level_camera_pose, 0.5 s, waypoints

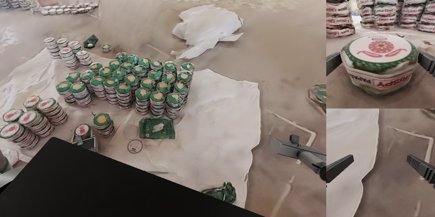R 559 686 346, 24 67 71, 95 -1 -32, 92. L -498 830 481, -32 20 93, 95 0 33, 92. Base. Head 20 52. Camera 848, -1 78 62, 100 1 0
R640671337524567571595499468092 L376707370468520593595500533092 B500500500 E500500

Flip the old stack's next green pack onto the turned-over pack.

R640671337525567570595499468092 L379705363468520593595500533092 E499500
